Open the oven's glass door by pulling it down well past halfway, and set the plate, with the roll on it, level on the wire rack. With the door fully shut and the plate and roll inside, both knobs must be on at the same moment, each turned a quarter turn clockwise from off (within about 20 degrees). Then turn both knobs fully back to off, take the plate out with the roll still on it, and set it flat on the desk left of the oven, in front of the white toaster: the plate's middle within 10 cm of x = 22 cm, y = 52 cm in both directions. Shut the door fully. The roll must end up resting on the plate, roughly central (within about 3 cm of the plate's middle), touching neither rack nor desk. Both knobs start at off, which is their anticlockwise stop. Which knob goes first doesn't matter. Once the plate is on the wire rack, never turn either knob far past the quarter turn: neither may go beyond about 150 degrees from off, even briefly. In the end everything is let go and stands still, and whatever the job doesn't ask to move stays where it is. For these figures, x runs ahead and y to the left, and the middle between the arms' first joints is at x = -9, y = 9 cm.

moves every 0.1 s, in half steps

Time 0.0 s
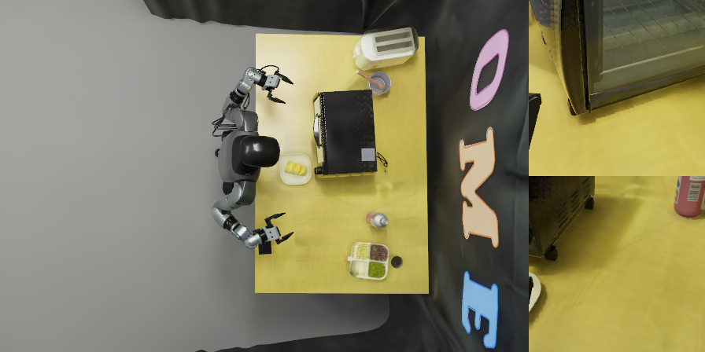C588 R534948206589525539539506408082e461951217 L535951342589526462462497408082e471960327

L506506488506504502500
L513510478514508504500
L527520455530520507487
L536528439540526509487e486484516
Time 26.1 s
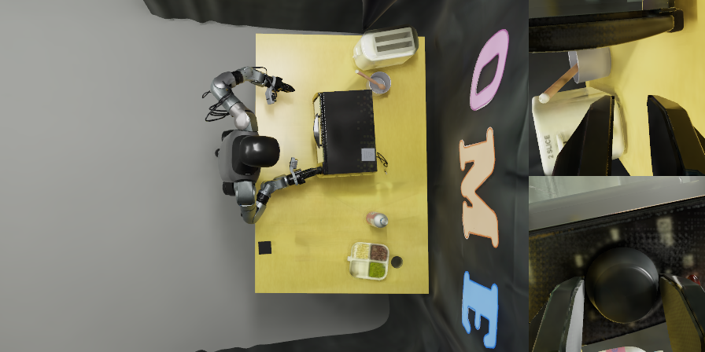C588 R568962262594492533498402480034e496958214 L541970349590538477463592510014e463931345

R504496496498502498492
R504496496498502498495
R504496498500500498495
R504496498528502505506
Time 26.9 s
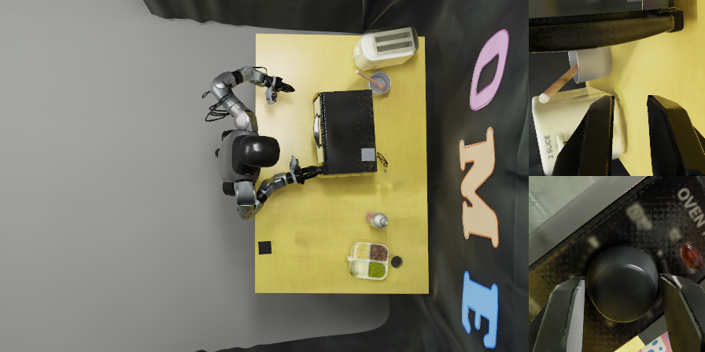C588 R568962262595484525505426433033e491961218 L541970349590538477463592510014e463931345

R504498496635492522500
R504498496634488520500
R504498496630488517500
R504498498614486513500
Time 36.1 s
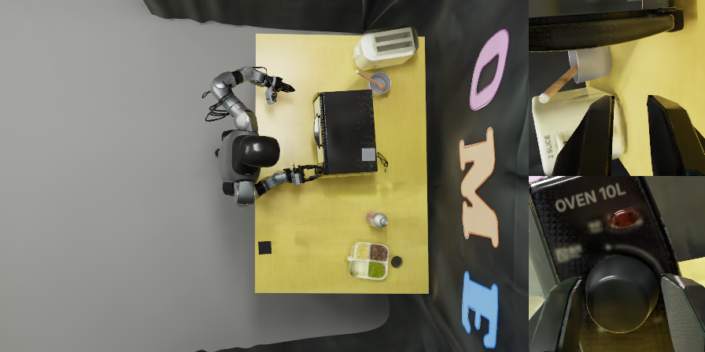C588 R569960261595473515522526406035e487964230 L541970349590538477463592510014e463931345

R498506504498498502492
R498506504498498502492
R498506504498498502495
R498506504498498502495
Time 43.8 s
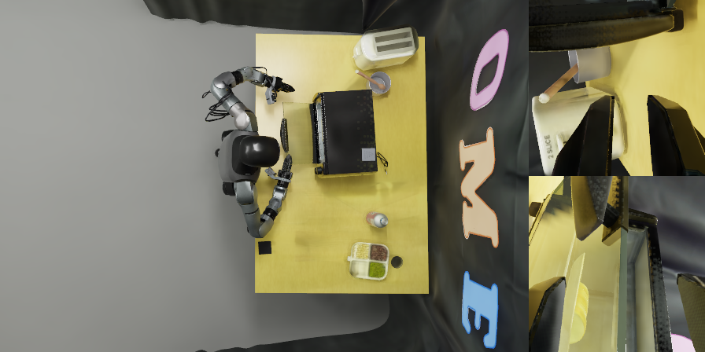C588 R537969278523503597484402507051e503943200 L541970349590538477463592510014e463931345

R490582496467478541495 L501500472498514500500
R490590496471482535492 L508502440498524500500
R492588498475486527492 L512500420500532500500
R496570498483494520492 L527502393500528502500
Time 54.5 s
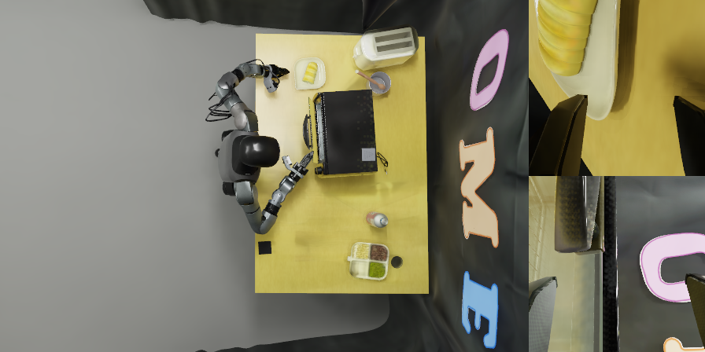C588 R560946280561500579501400500060e506947204 L534989374580559509441581494042e467938345

R554492493498516500500 L514456492498504488507
R544494495498512500500 L518470492498502488500
R536498495498510500500 L516480494498502490500
R532496495500508500500 L516482494500502490500
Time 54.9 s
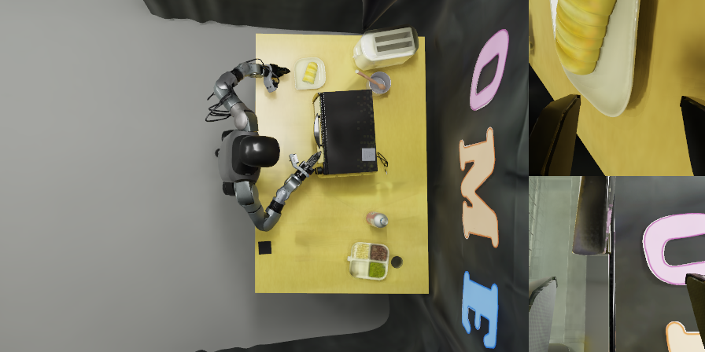C588 R567945280566501575502400500060e510948207 L534986373581558508442582494045e466937345

R522496497 L514484496500502490500
R512496496 L514484496500502490500
R494496490 L510486496500502492500
R482494486 L506490496
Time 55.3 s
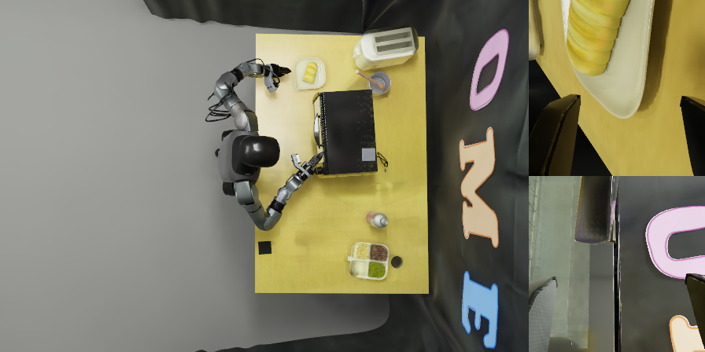C588 R568946279567502574503400500060e509948207 L536985373583555508445583494045e466937345

R463490475 L504494496
R451486469
R455484471500500492500
R464480481500500492500
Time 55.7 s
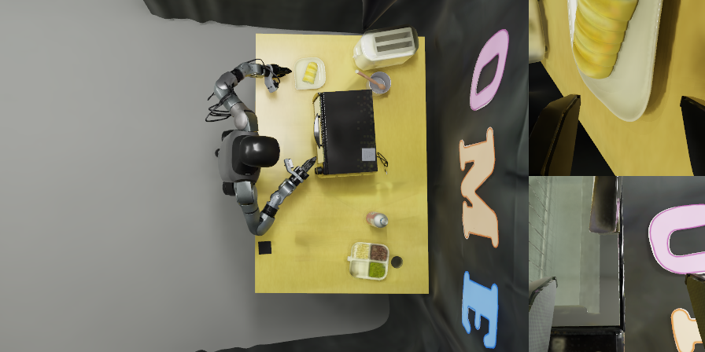C588 R560946274567503574504400500060e503946202 L536984373584554508446584494045e466937345

R480484489500500492500
R492486496500500494500
R498490498
R500494498
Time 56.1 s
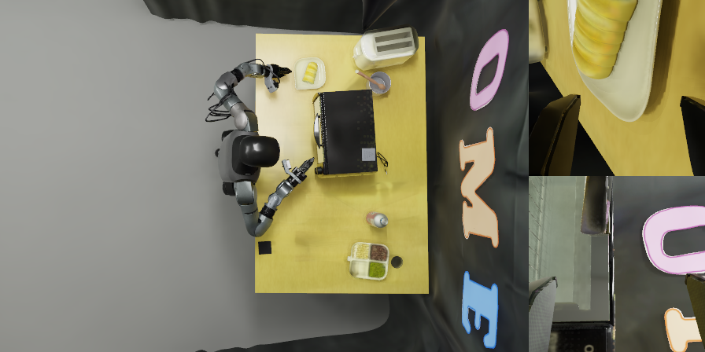C588 R559945274567501574503400499060e501945201 L536984373584554507446584494045e466937345

R500496498
R500496498
R500496498
hold
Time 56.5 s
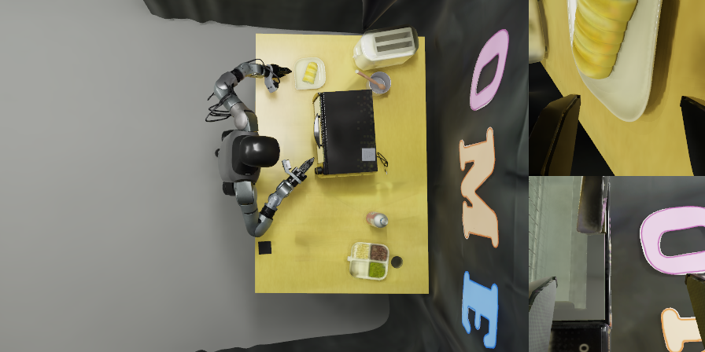C588 R559944273567501574502400500060e501945201 L536984373584554507446584494045e466937345

hold
hold
hold
hold
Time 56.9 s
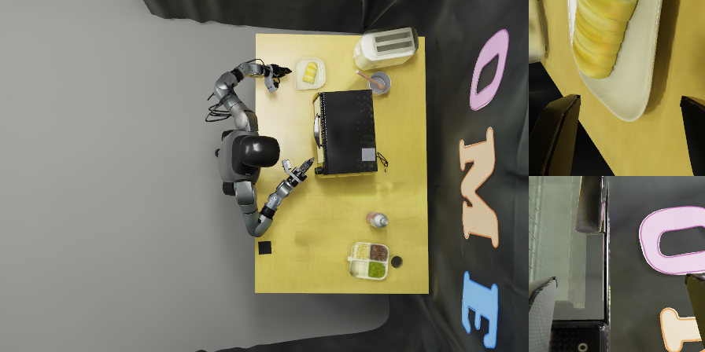C588 R559944273567501574501400500060e501945201 L536984373584554508446584494045e466937345

hold
hold
hold
hold
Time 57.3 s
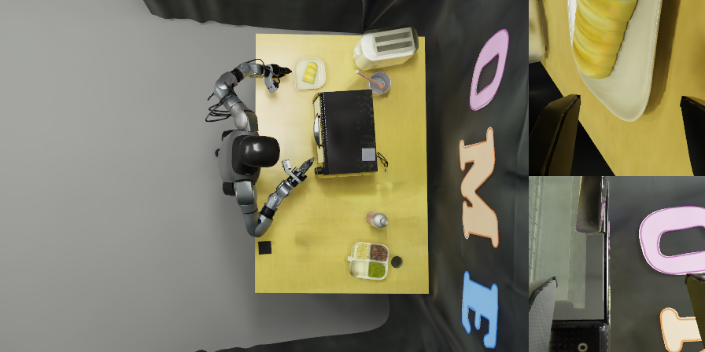C588 R559944273567501574501400500060e501945201 L536984373584554508446584494045e466937345

hold
hold
hold
hold
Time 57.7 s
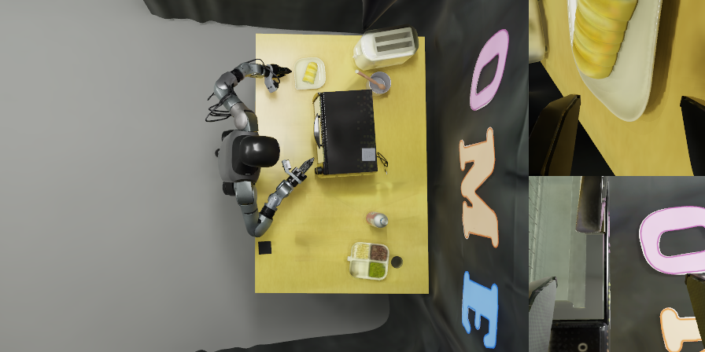C588 R559944273567501574501400500060e501945201 L536984373584554508446584494045e466937345

done
